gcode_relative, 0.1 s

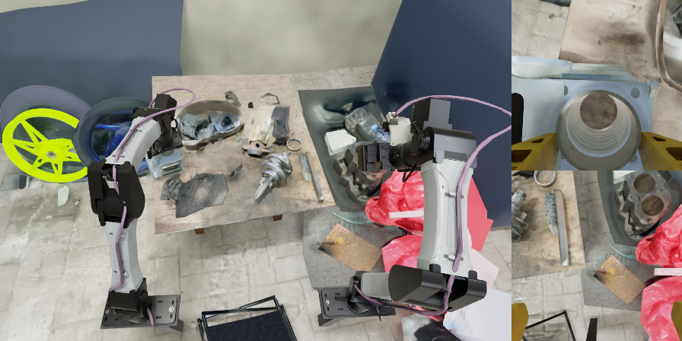R 285 -354 313, 50 1 -87, 0 -100 -1, 94. L 502 279 116, 33 19 -92, 41 -91 -5, 52. Camera -130 0 903, 56 -3 -83, -4 -100 1

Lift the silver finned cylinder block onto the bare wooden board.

T2 G91 G1 X-0.5 Y0.1 Z-4.5 A0.0 B0.0 C0.0 S11.7
